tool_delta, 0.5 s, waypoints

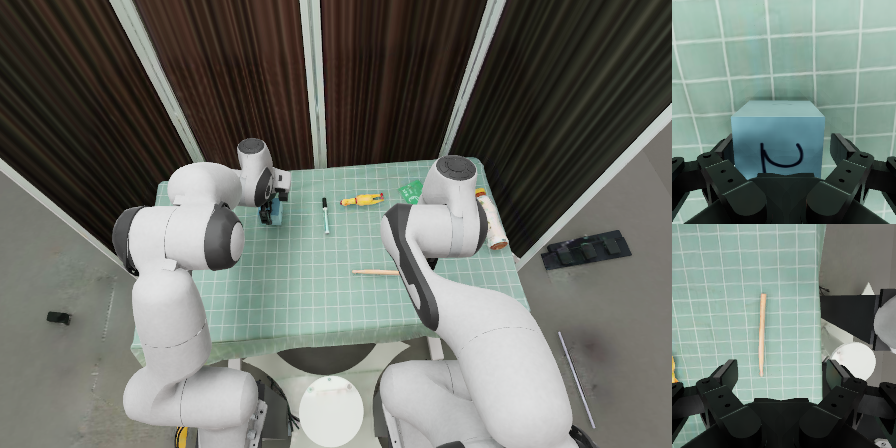R 201 885 419, -1 100 -2, 1 -2 -100, 85. L -233 1132 682, 0 100 -1, -3 -1 -100, 85. Camera 1178, -1 87 49, 100 1 0

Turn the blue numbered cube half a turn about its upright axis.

L499494506501499500441
